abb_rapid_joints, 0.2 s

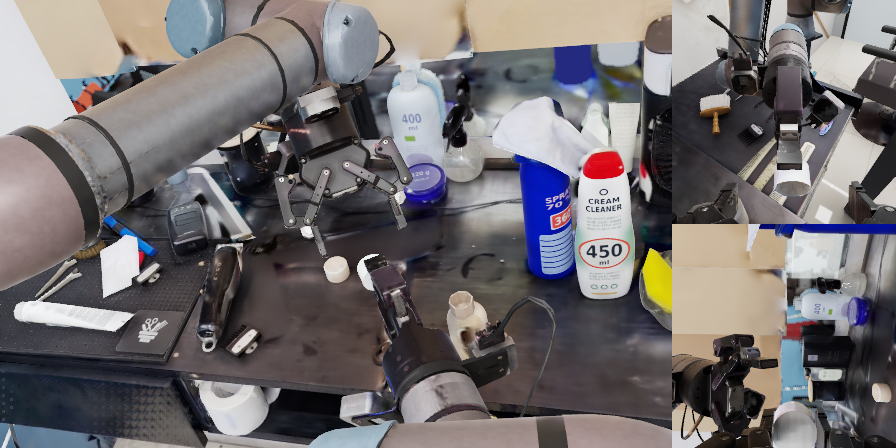R joints 119 -38 102 -244 -69 -89, 552 260 192, 64 77 1, 1 1 -100, 35. L joints 90 -58 70 -69 -123 -39, 574 290 215, -46 -54 -70, -77 64 0, 88. Camera 87 -176 844, 53 54 -66, 54 -81 -23
T_ROB_R: MoveAbsJ [118.7,-38.0,101.6,-244.1,-69.1,-89.0], vmax, fine, tool0;
T_ROB_R: g_MoveTo 34.8;
T_ROB_L: MoveAbsJ [89.7,-57.6,69.7,-68.8,-123.2,-39.4], vmax, fine, tool0;
T_ROB_L: g_MoveTo 87.6;

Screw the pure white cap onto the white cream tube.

T_ROB_R: g_MoveTo 0.0;
T_ROB_L: MoveAbsJ [90.9,-56.1,64.5,-64.6,-122.6,-38.2], vmax, fine, tool0;
